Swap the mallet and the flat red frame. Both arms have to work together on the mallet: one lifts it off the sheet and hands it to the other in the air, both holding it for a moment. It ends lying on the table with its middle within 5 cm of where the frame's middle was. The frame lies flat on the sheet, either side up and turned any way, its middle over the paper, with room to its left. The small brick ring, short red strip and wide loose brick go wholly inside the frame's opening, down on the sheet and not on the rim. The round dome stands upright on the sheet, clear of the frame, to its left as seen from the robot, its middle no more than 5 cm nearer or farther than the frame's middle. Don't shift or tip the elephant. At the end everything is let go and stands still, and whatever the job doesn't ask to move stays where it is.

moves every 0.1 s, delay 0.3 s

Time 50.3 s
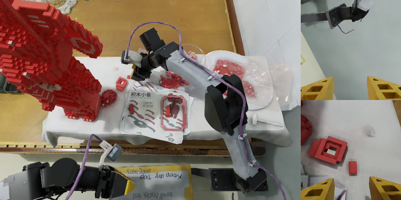C571 R481676347437578505509501600035 L490635237594532485530406486035

R498495503
R499496503
R499496502
R499496502
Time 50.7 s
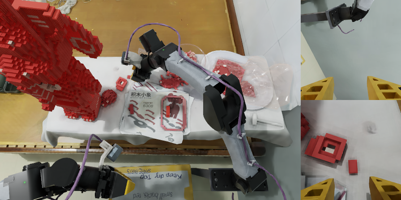C571 R481678347438578505510502600035 L490635237594532485530406486035

R499497502
R500498501
R500498500
hold
hold
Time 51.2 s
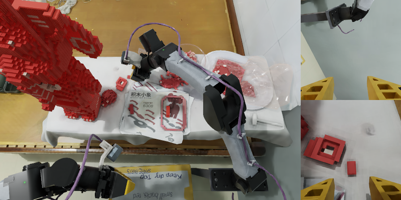C571 R480677347437578506510501600035 L490635237594532485530406486035

hold
R496511500500499500500
R492523501
R489531501
R487539500
R489533499
